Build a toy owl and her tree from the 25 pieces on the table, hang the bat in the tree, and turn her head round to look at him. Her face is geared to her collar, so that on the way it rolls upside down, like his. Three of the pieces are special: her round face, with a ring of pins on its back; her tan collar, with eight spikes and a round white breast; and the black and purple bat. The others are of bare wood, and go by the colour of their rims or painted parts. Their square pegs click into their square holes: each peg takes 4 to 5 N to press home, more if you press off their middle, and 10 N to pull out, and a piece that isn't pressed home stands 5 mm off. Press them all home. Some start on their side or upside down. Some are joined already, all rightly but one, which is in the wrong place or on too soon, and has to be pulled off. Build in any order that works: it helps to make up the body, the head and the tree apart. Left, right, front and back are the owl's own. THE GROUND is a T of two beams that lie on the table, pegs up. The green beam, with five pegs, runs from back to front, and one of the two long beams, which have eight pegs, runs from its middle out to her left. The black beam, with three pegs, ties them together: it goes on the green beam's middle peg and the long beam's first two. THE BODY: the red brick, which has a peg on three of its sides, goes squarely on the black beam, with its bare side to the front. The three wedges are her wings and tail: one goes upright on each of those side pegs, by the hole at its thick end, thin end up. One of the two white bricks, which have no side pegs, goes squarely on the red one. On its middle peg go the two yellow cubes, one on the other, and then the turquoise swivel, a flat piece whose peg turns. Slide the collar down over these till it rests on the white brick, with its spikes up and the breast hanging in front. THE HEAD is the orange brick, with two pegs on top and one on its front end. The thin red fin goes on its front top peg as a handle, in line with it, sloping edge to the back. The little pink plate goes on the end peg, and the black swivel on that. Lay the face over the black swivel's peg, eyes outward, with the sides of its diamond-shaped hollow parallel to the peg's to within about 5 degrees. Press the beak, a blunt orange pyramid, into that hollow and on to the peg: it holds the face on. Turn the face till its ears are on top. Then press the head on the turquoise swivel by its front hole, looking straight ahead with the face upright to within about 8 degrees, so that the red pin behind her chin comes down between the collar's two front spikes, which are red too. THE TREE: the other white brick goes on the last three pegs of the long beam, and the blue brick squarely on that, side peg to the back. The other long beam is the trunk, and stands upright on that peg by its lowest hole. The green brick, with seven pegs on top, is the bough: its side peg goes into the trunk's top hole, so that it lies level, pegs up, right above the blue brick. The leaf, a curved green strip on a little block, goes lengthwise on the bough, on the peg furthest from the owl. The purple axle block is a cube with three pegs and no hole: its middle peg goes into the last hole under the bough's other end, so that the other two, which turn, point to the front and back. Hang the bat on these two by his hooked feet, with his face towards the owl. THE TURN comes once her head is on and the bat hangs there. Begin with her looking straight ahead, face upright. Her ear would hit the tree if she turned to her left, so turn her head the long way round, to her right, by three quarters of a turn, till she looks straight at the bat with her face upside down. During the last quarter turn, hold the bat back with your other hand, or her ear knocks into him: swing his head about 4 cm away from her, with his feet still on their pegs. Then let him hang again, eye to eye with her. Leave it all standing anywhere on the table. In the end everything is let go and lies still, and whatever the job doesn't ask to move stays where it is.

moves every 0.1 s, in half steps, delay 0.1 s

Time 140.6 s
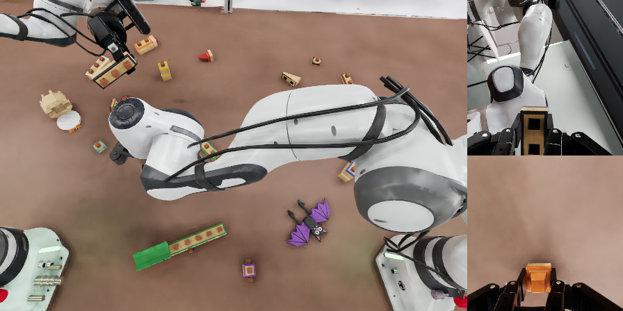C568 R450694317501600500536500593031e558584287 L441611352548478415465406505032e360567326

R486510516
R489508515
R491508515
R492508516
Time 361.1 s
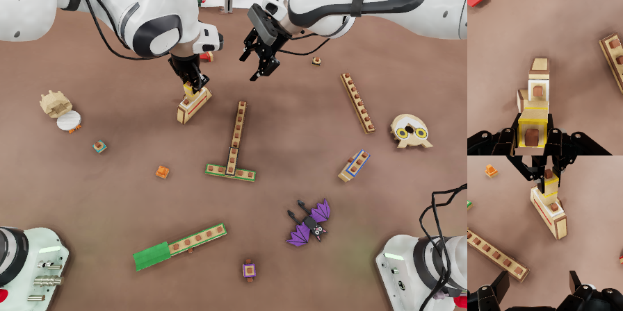C568 R511667394448583480460497592078e616567320 L468670379499600502579502439032e396548301

L491564482492500503490
L487566481491498505490
L488570479491498505490
L486576478491498505490
L487578476491498505490
L485582475489498506490
L485584475489498506490
L485584475489498506490
L485584475489498506490
L485584475489498506490
L485584475489498506490
L485584475489498506490
L485584475489498506490
L485584475489498506490
L485584475489498506490
L485584475489498506490
L490560484492500503490
L494534490496500503490
L497518496497500501490
L499502502500500500490
L499498502
L499492502
L499482502
L499470502
L504454497
L506438492500498500490
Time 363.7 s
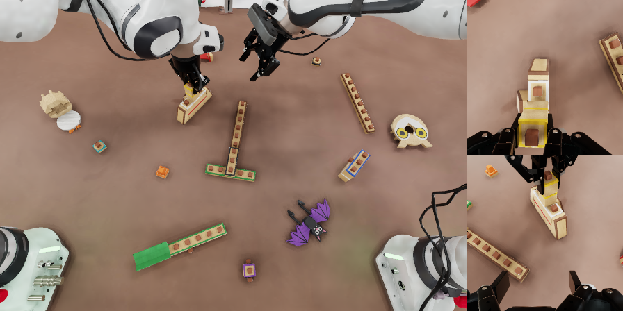C568 R511667394448583480460497592078e616567320 L469670379499600503579502439032e396548301

L518428466500492500490
L525422441497486501490
R502502492495502497500 L543424403496474503490
R503502484490502493500 L557430374496466503490
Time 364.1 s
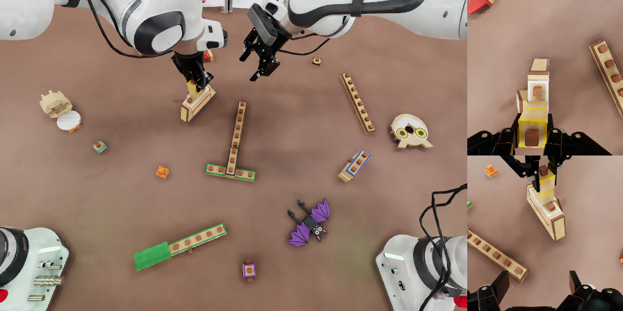C568 R511667394448583479460498592078e616567320 L473665377500600504580502440032e396546299

R506504463479506483500 L565438352496462503490
R508504451470510475500 L566444341497460501490
R513508431459514461500 L562446339497458501490
R516510419453516449500 L558446344497456501490
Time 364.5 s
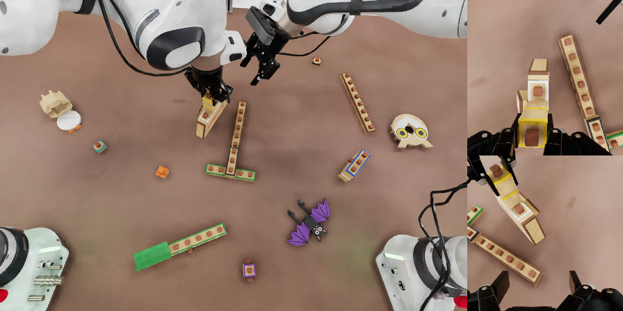C568 R512667388453583471463512592078e614567320 L486659359500600504588502453032e398543292

R517510413450518441500 L556446349496456503490
R515510412450520437500 L555448356495456502490
R512512422457518440500 L545462377495462502490
R511514434466516446500 L534474395496466503490
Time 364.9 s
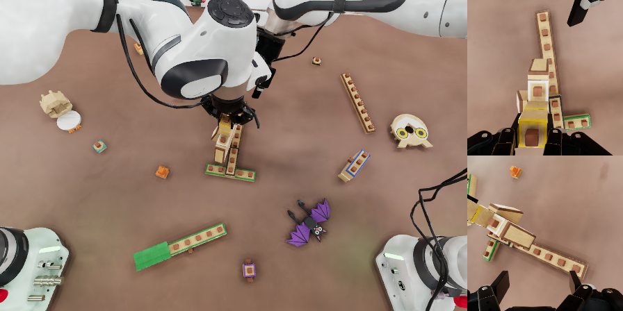C568 R515667372474583451479545587078e607569319 L498655338499600504595502470032e401541285

R509514458475512459500 L516490428496474503490
R507510475483508470500 L504502453496480503490
R508506493491506482500 L494506475496486503490
R505502503498502490500 L491508487497490501490
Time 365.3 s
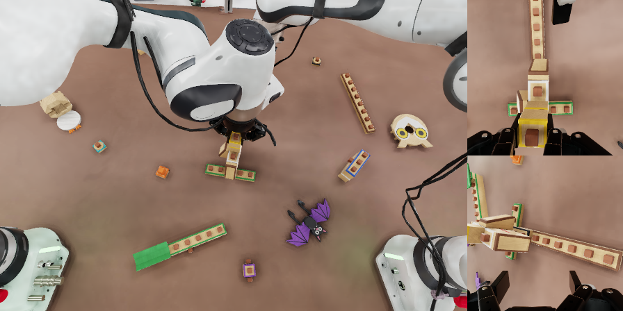C568 R516669364487579440495560580078e600575320 L503656327499600503598502479032e403540282

R506498507501502494500 L493506492497492501490
R504496506 L495502496498492499490
R503496504 L495496496498492499490
R503496504 L496490498498492499490
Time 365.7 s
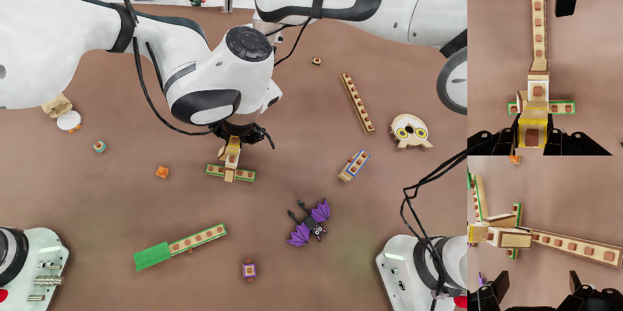C568 R516670364488578439497561579078e599576320 L502658326498600502598502480032e403541282

L495488497498492499490
L495486497498492499490
L495488497498492499490
L495488496498494499490
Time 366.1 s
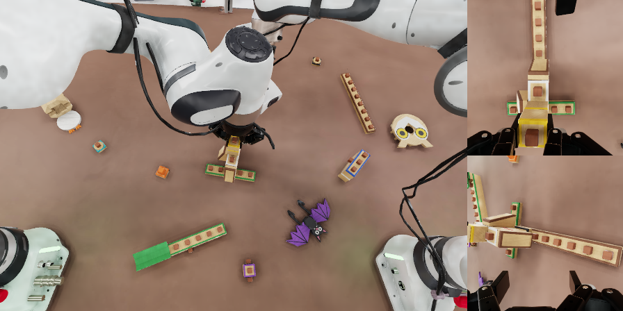C568 R516669364489579440498561579078e598577320 L502659326498600502598502481032e403541283

L495488496
L495488496
L495488496
L495490496
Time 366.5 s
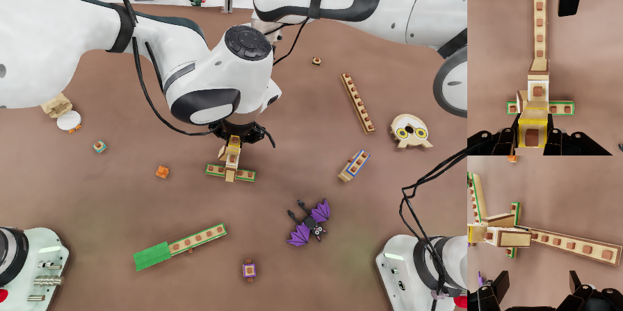C568 R516669364489579440498560580078e598577320 L502658326499600502598502483032e403541282

L494494495
L494498495
L494502495
L495502497
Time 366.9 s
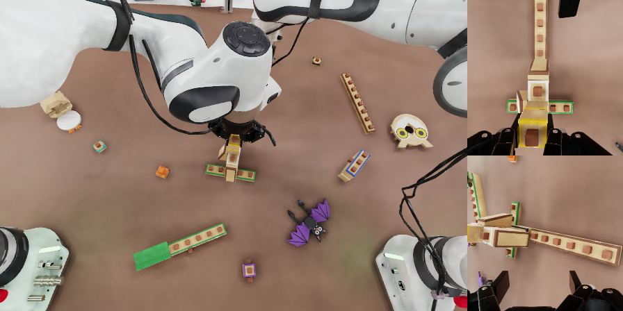C568 R516669364489579440498560580078e598577320 L502657326499600502599501483032e402540282

L498502499
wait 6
L501504498
L499508497
L499512497
L499514497
L501514498
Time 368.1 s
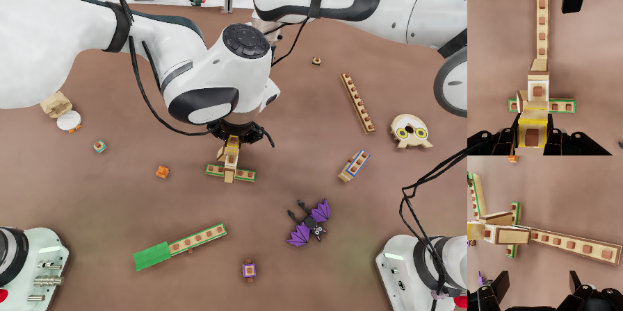C568 R516669365489579440498560580078e598576320 L501657326498600501599502483032e402540282

L504514502
L505512503
L505510503
L508510502
L508510502
L508510502
L507508503
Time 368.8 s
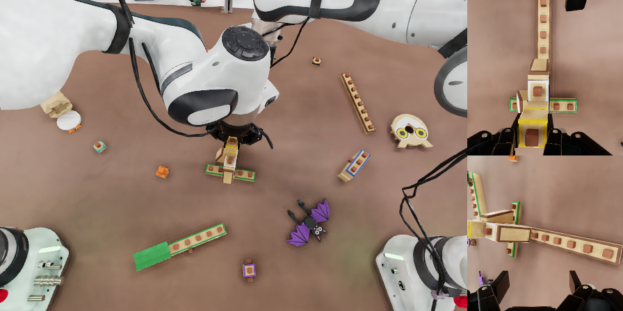C568 R516669364490579440498561580078e598576320 L501658325498600501599502483032e402540282

L505508503
L505506503
L504504502
L504504502
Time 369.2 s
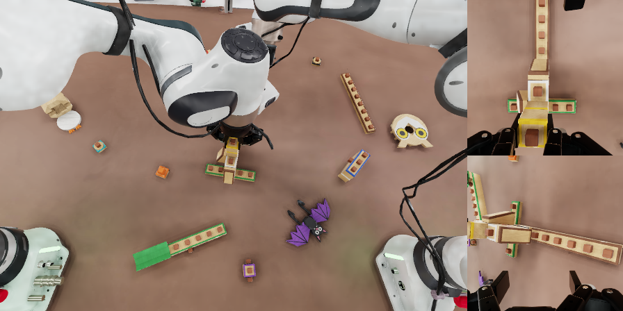C568 R516669364490579440498561580078e598576320 L501659325499600501599502483032e402540282

hold
hold
L501498503
L503496504
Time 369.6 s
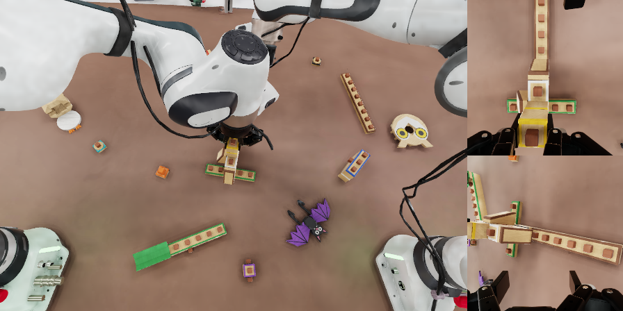C568 R516669364490579440498561580078e598576320 L501660325499600501599501483032e403541282

L503496504
L501496503
hold
hold
hold
hold
L497500501502500501490
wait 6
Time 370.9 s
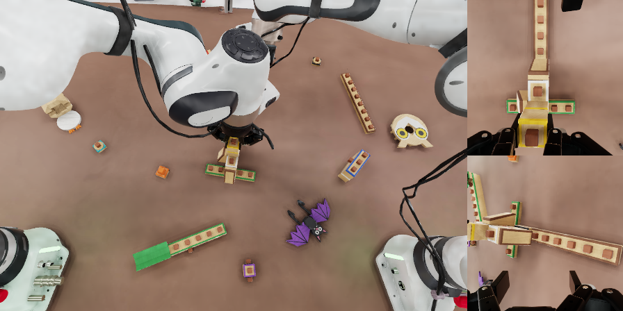C568 R516669364489579440498560580078e598576320 L502659326499600501598501483032e403541282

hold
hold
hold
hold
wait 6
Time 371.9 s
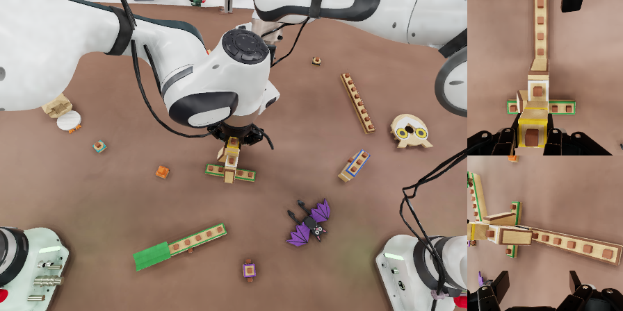C568 R516669364489579440498560580078e598576320 L501659326499600502598502482032e403541282

hold
hold
L499500497
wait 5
L497500501
L499502502
L499504502
L499504502
L499506502
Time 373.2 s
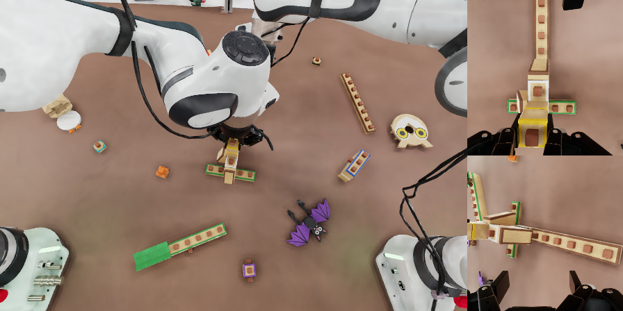C568 R516669364489579440498560580078e598576320 L501660325498600502599502483032e403541282

L501508503
L501510503
L501512503
L502514501
L500516500
L500516500
L500514500
L502512501
L504510502
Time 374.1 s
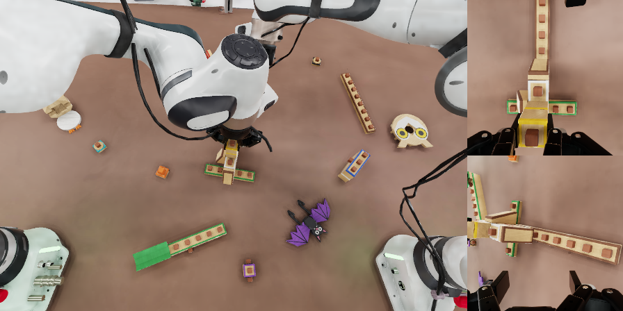C568 R516669364489579440498560580078e598576320 L501661325498600502598502483032e403541282

L503508504
L503506504
L504506502
L504506502
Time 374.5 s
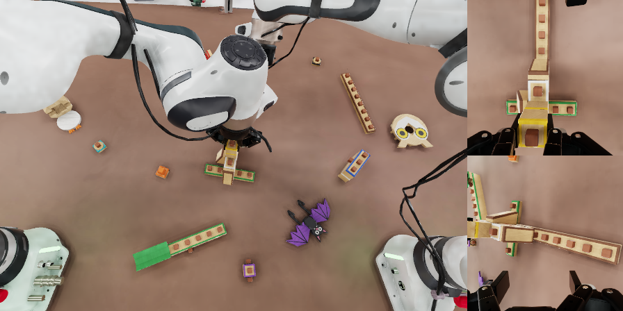C568 R516669364489579440498560580078e598576320 L501661325498600502599502483032e403541282

L504506502
L504506502
L504506502
L504506502
L504506502
L500510500
L498516499499500502490
L496522498
L495528496
L494536495496500503490
L492540494
L490546493
L489548490496500505490
L486550491495500506490
